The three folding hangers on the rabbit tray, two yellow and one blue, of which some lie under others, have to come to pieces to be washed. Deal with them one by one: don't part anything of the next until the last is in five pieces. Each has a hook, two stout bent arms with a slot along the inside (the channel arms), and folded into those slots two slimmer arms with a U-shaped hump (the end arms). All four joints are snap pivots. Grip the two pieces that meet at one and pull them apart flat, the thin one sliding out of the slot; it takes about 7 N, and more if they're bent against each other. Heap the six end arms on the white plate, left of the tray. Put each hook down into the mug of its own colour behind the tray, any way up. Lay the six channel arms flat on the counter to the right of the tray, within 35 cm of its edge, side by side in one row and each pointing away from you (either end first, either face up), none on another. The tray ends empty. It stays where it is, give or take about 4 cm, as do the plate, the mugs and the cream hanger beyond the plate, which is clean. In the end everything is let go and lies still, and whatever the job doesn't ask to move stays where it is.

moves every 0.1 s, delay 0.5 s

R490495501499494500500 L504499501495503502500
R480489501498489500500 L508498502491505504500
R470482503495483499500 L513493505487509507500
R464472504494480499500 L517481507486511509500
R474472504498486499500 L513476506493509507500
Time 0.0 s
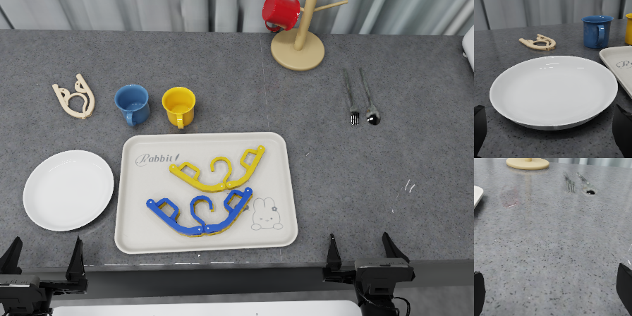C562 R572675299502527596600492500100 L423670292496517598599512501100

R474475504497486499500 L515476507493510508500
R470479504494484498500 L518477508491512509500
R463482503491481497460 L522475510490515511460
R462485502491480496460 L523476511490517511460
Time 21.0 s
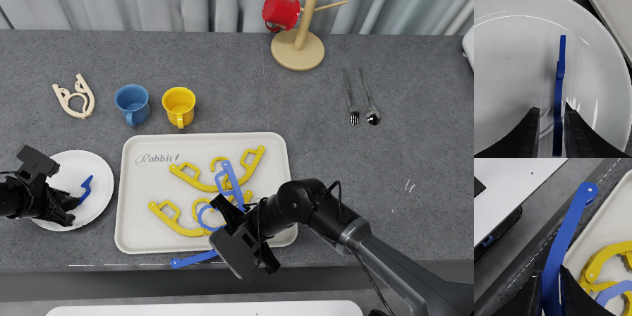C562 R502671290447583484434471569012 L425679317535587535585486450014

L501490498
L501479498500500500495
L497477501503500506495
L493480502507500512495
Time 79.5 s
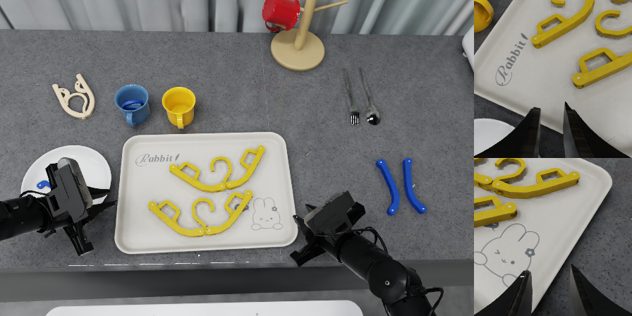C562 R542672309456562565579491561028 L450663311557567547544524413019

R468497501499490500500 L510497501502504502500
R465497500499489500500 L510497501503504502500
R470496502500491500500 L508498502502503502500
R467497501500491500500 L507498503502502502500
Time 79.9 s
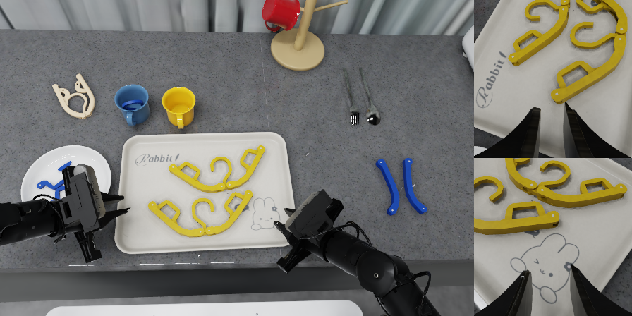C562 R531672306446564554567494574028 L457662308562567542534525409019

R463497500500489500500 L506498504502502501500
R468497501500491500500 L504499506
R467497501500491500500 L504499506502501501500
R462496500501491501500 L505499506502501501500
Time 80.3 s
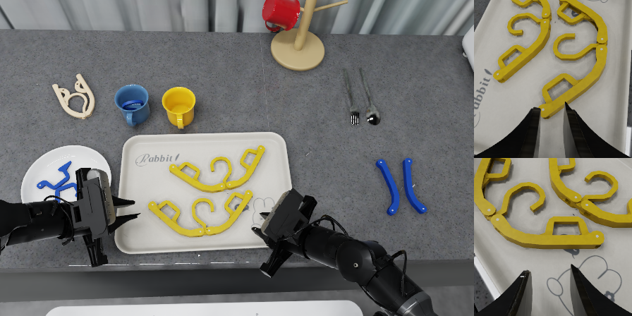C562 R520672304439567543554495584028 L462661305564567537526527407019

R467496500501493501500 L504499506502501501500
R469497502501494501500 L502500507
R471498502501495501500 L500501508
R472498503501495501500 L499502509
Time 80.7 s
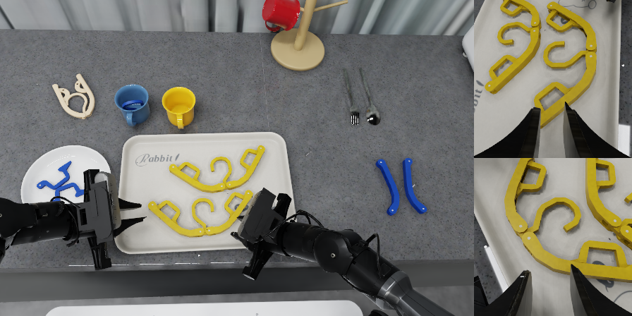C562 R510673302435569533543497590028 L465660304566567534521527406019

R481496504501497501500 L498502510501498502500
R484497505501498501500 L497502510501497502500
R485498505 L497502511501497501500
R486499504501499501500 L497502510501497501500
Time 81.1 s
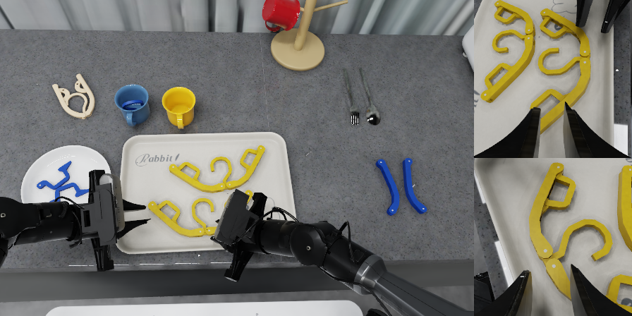C562 R500675300433570525533498594028 L467659303567567533518528406019

R487497504501499501500 L497502510501497501500
R491494505 L498501508
R492494505 L498501505
R492496505501500501500 L499500502
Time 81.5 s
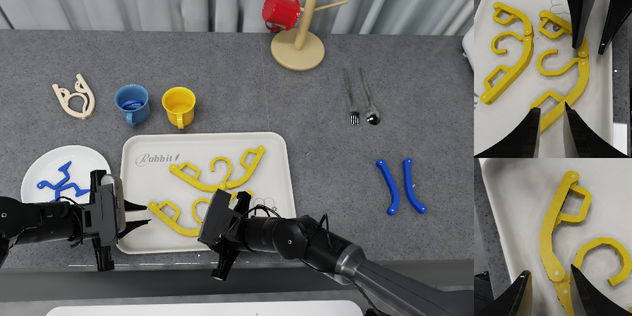C562 R494677300433571521528499596028 L467659302567567532517528406019

R490497504
R490496505501499501500
R493495505
R495492504
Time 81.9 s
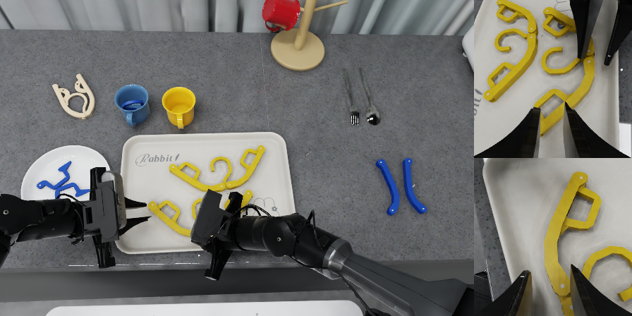C562 R491679300434573519527499596028 L466660304566567534519529406019

R497492503
R497491503
R497491503
R497491503
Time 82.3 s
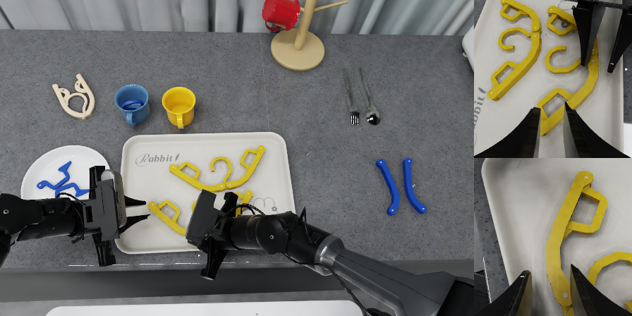C562 R489680300435574517526500597028 L466660305566567534519529406019

R498492502
R499494501
R499496501
R499496501
R500497500
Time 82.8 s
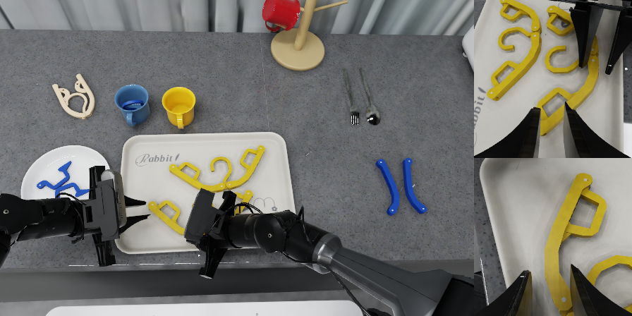C562 R488680301434573517525500597028 L466660305566567534519529406019

R500498500
hold
hold
hold
